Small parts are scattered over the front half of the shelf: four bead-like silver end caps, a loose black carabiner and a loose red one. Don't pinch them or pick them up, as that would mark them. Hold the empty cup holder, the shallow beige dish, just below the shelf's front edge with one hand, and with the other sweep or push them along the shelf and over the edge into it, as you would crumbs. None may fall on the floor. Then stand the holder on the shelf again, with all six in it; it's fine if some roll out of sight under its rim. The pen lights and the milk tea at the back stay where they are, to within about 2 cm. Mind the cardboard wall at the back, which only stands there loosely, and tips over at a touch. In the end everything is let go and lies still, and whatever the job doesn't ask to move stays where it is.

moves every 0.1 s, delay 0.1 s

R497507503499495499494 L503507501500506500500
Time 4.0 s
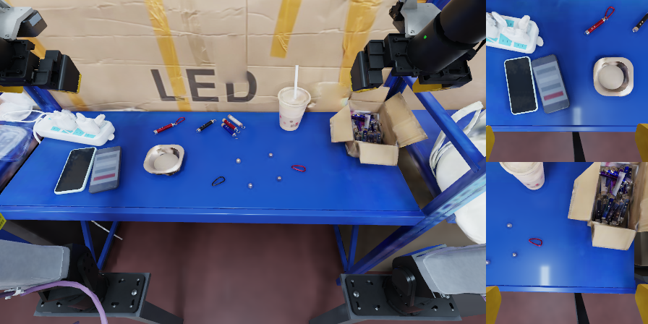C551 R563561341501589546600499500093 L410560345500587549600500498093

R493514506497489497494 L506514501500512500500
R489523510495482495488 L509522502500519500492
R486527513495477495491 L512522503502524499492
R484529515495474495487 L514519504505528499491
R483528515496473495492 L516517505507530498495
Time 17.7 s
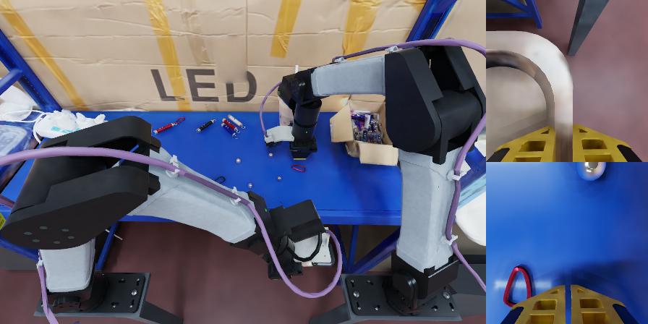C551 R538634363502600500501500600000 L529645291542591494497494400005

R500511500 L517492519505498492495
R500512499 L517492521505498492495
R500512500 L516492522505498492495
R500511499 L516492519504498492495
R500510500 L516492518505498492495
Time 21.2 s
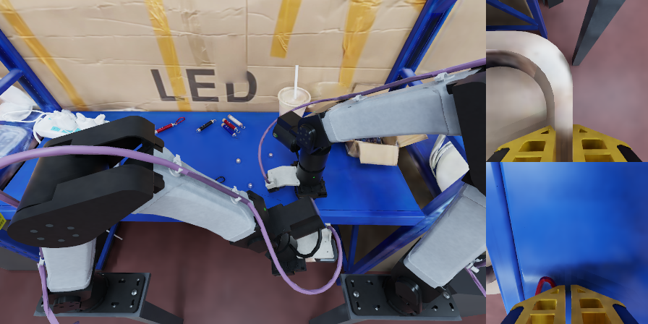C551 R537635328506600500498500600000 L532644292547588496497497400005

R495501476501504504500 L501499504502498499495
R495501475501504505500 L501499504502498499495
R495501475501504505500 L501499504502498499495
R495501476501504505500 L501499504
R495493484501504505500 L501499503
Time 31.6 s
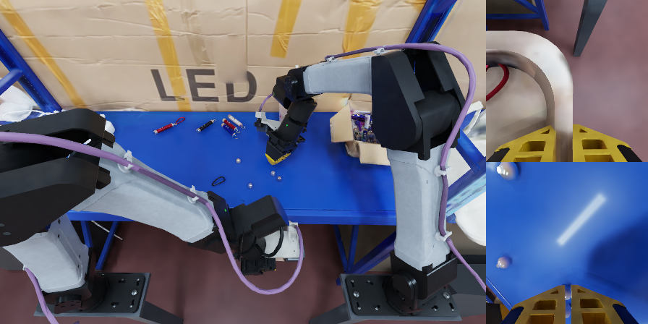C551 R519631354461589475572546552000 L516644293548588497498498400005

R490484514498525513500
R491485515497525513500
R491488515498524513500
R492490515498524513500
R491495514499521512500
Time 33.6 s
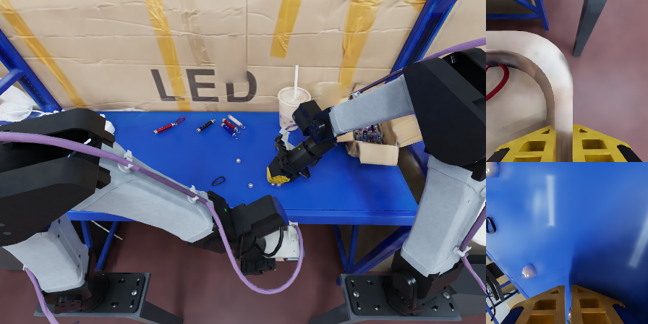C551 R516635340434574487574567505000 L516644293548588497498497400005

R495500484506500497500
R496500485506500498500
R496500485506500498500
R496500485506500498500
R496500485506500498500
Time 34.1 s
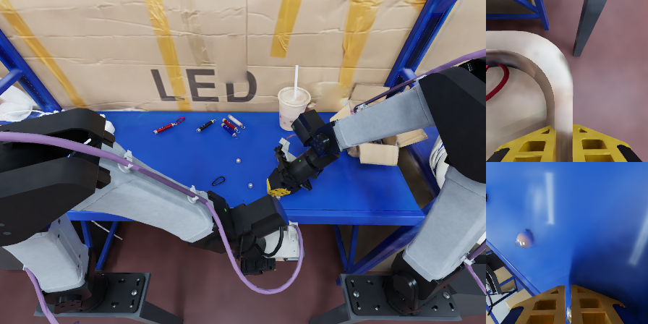C551 R515635331434574487574567506000 L516644293548588497498497400005

R496500485506500498500
R496500485506501498500
R495500485506501498500
R495500485506501498500
R495500486506501498500
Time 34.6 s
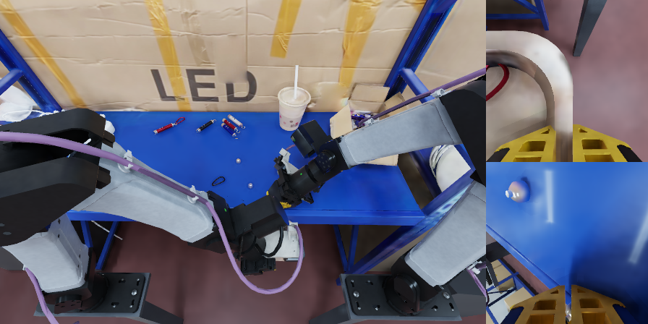C551 R514635321434574486574567506000 L516644293548588497498497400005

R496500486506501498500
R496500486506501498500
R497491495506500499500
R497483503505499499500
R493474519506497499500
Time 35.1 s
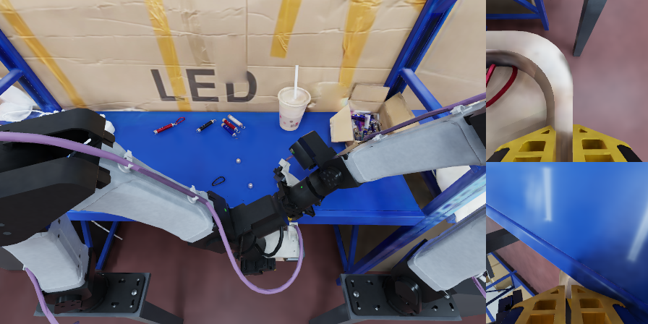C551 R514635314435575486575566506000 L516644293548588497498497400005

R488466531506494500500
R487469532508494501500
R487482534506493500500 L498500499
R489496531502493499500 L496501496
R484499539501493499500 L494501493
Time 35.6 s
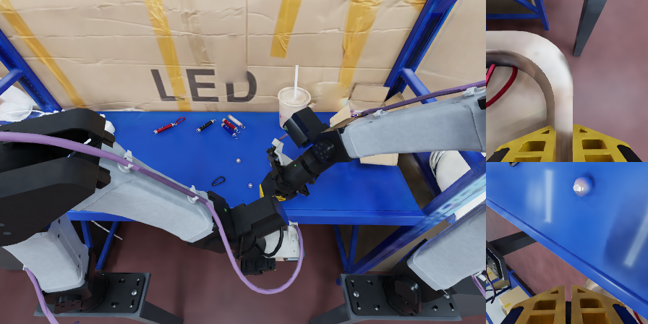C551 R509627324437576485576565511000 L516644293548588497498497400005

R486495532503494501500 L494500493
R485492533505493502500 L490501494
R484493534504492502500 L486501494
R480494543503492502500 L483502494
R485495532503494502500 L485503494
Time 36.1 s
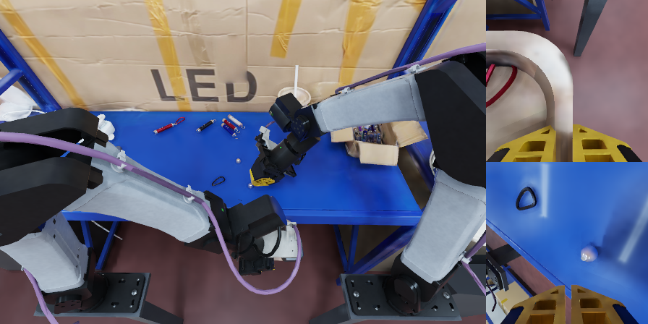C551 R503627339438577482575564515000 L514643293548587498498499400005

R486495530503493502500 L484505494
R486495530502493502500 L483506494
R481495541503492502500 L480506494
R487496531503494502500 L483507493
R488496529502494501500 L483507493
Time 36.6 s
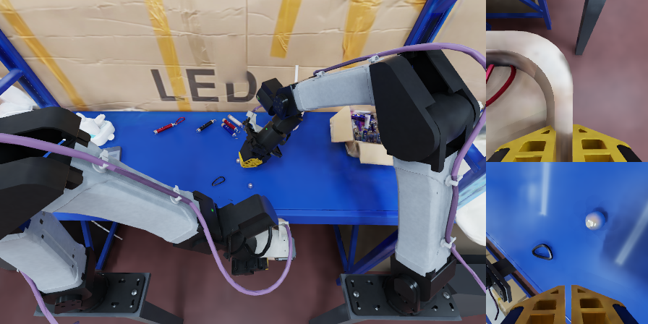C551 R496627353438576481574565520000 L511642293549587498498499400005

R487497529500493501500 L482507494
R482497540501492501500 L479507494
R489499527501494501500 L482507494
R492503521500493501500 L481508493
R493505517499493500500 L480508493
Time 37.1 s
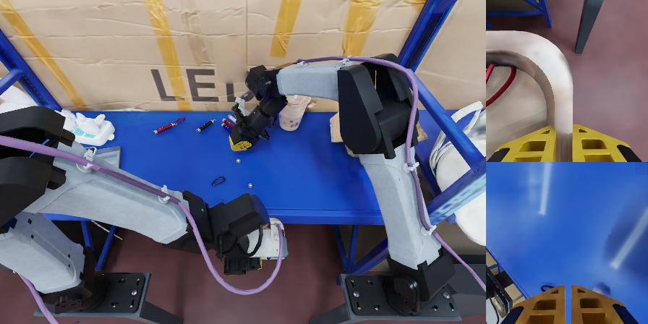C551 R491627364440576477573564523000 L507642293549587499499499400005

R490506522500493501500 L479508493
R496513511500494501500 L480508495
R501516500499494500500 L481508497
R502515496499494501500 L482508497
R501515498500495501500 L484509500
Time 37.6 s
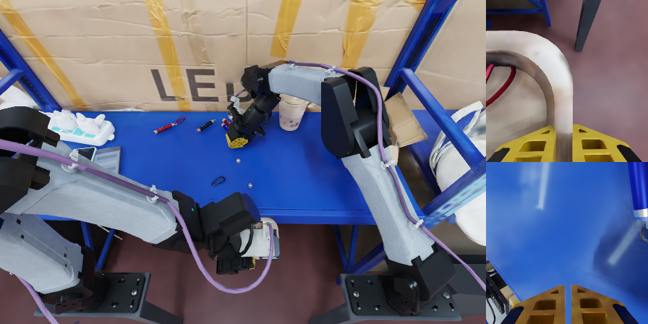C551 R489630370441576474572564527000 L503641293550587498498498400005

R500515500500496501500 L486509503
R500514501501497501500 L487509505
R500514501501497502500 L487510505
R499515501501498502500 L487511505502500503495
R499517502502498502500 L487511505503499503496
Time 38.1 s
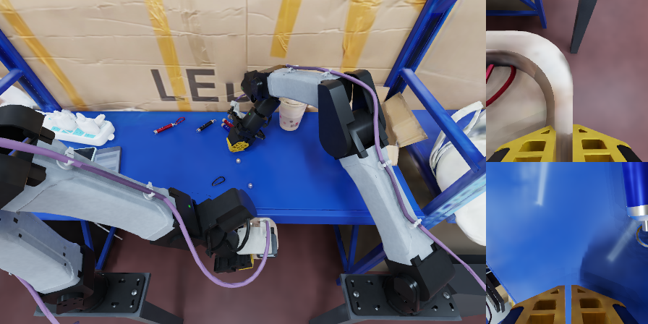C551 R489633368442576472572564526000 L503641293551586494497495400005

R498515504502498502500 L487511505503499504496
R497511506503498503500 L487511505504499504496
R497508507504498503500 L487511505504499504496
R497508507504498503500 L487511505503499504496
R497508506504498503500 L487511505503499504496
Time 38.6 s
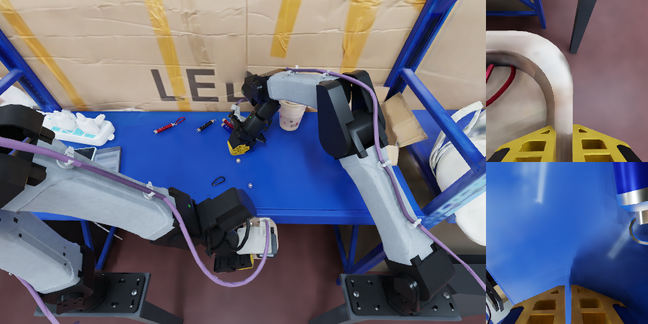C551 R490635368442576471572564526000 L503641293551586494497495400005

R498508506503498502500 L487511505503499504496
R498508505503498502500 L488511505503499504496
R498508506503498502500 L488511505503499504496
R498508506503498502500 L487511505503499504496
R498508506503498502500 L488511505503499504496
R498508506504498502500 L488511505503499504496
R498508506504498502500 L488511505503499504496
R498508506504498502500 L488511505503499504496
R498508505503498502500 L487511505503499504496
R498508505503498502500 L488511505503499504496
R498508506503498502500 L487511505503499504496
R498508505503498502500 L488511505503499504496
R498508506503498502500 L488511505504499504496
R498508506503498502500 L488511505504499504496
R498508506503498502500 L487511505503499504496
R498508506504498502500 L488511505503499504496
R498508506504498502500 L487511505503499504496
R498508506503498502500 L488511505503499504496
R499508505503498501500 L488511505503499504496
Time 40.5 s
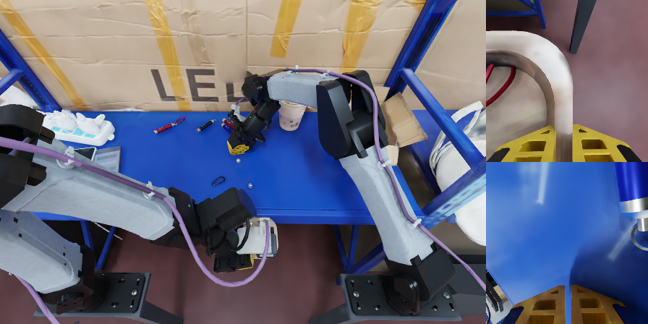C551 R489635368441576472571565527000 L503641293551586494497495400005

R499508505502498501500 L487511505504499504496
R499508504503498501500 L488511505504499504496
R499508505503499501500 L488511505503499504496
R499508505503499500500 L488511505503499504496
R499508504 L488511505503499504496
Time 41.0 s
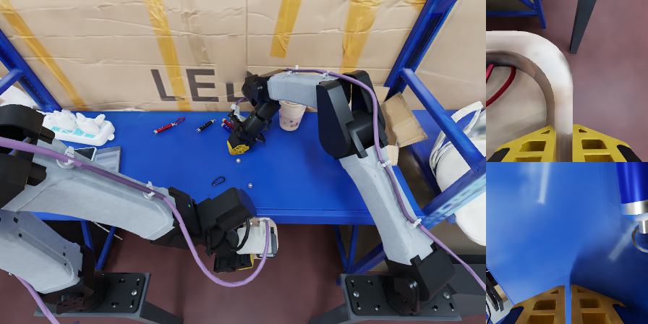C551 R489635368441575471570566527000 L503641293551586494497495400005

R499508504 L488511505503499504496
R499508504 L488511505503499504496
R500506499 L492511504504499504496
R501504494 L496511503504499504496
R502501489 L496511503503499504496
R505499486503499498500 L495511503503499504496
R506499485503499497500 L495511503504499504496
R505498484503499497500 L495511503504499504496
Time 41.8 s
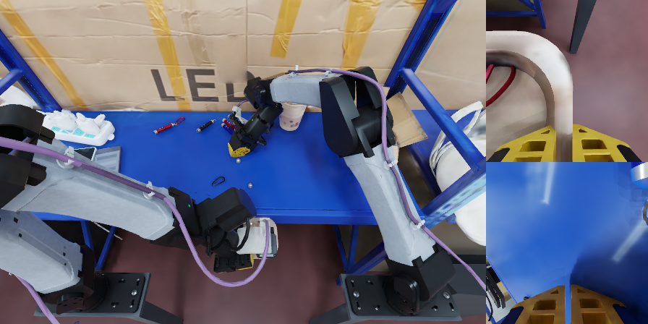C551 R490635364438573471568568526000 L503641293551586494497495400005

R504498482504499497500 L496511503504499504496
R503498480505499497500 L495511503504499504496
R502498479505499497500 L495511503504499504496
R500498480505499497500 L495511503504499504496
R499498481506499497500 L496511503504499504496
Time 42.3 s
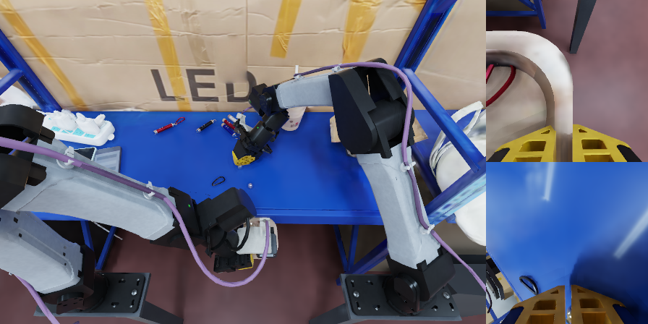C551 R493635356439573469568568526000 L503641293551586494497495400005

R499498481506500497500 L495511503504499504496
R500498480505500497500 L495511503504499504496
R500497481505500497500 L495511503504499504496
R500497481506500497500 L495511503504499504496
R501497481506500497500 L496511503504499504496
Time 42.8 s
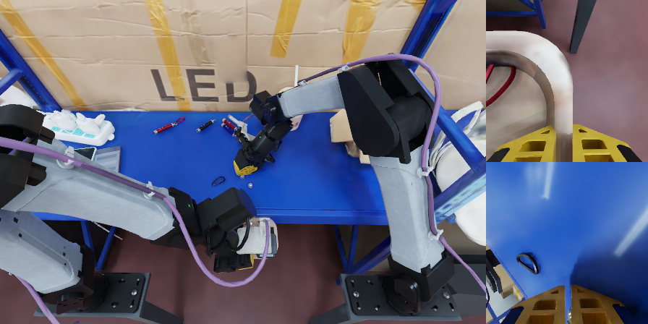C551 R494635347439573470569568526000 L503641293551586494497495400005

R501497481506500498500 L495511503504499504495
R500497482506500498500 L495511503504499504495
R500497482506500498500 L495511503504499504495
R500497482506500498500 L495511503504499504495
R501497482505500498500 L496511503504499503495
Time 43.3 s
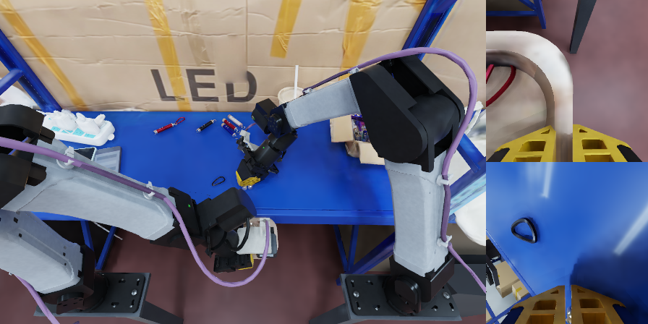C551 R496635338439573470569568526000 L503641293551586494497495400005

R501497482505500498500 L495511503504499504495
R501497482506500498500 L495511503504499504495
R501497481506500498500 L496511503504499503495
R501497481506500498500 L495511503503499504495
R500497482506500499500 L495511503503499504495
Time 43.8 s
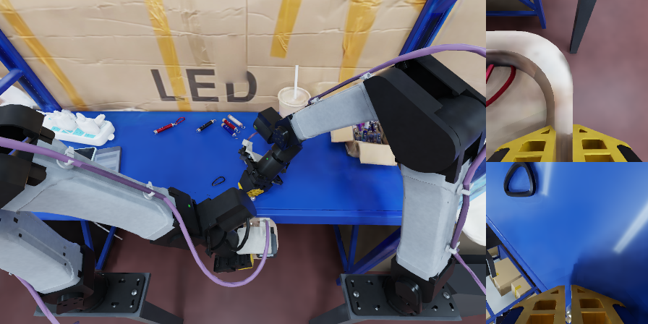C551 R498635328440574469569567526000 L503641293551586494497495400005

R501497483506500499500 L496511503504499503495
R501497483506500499500 L496511503504499503495
R501497483505501499500 L496511503503499504495
R501497482505501499500 L495511503503499504495
R501497482506501499500 L495511503503499504495
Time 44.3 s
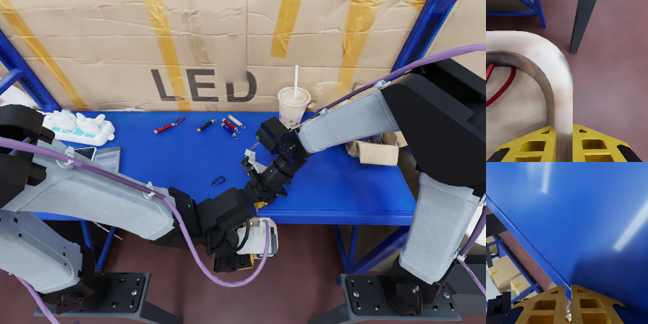C551 R500635320440574469569567526000 L503641293551586494497495400005

R500497483506501499500 L495511503503499504495
R499488492506501499500 L495511503503499504495
R497479502506501499500 L496511503503499503495
R489472518506502500500 L496511503503499503495
R481468529506502500500 L496511503503499503495
